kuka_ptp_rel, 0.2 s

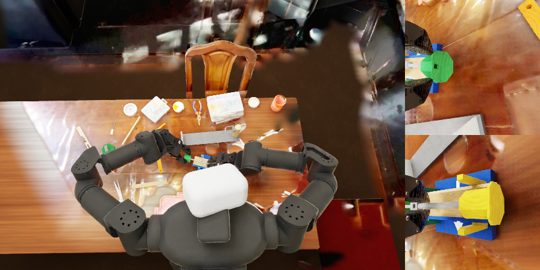R joints -58 -46 84 -126 115 -57 11, 310 -9 77, 15 49 -86, -96 28 -1, 9. L joints -62 53 -87 -108 -160 -28 54, 342 96 70, -20 -45 -87, 96 -27 -8, 35. Camera 28 25 1325, 33 0 -94, -2 -100 0

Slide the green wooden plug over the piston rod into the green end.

R: PTP_REL {A1 0.04, A2 -0.09, A3 0.06, A4 0.00, A5 0.06, A6 -0.01, A7 0.01}
R: GRIP(0.0)
L: PTP_REL {A1 0.05, A2 -1.08, A3 -0.02, A4 -0.67, A5 0.26, A6 -1.69, A7 -0.73}
L: GRIP(0.0)
